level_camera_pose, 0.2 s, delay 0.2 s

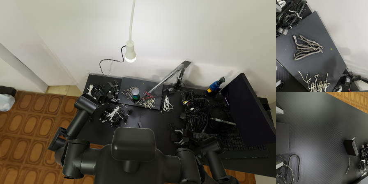R 302 1221 186, -70 71 11, 16 0 99, 83. L -147 1105 474, 54 71 45, 64 0 -77, 107. Camera 1261, 2 91 41, 100 -2 0
R576805296430571511516500599083 L463776368554571545564500423107

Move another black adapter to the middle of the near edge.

R573810297430571512516500599079 L463776368554571545564500423106
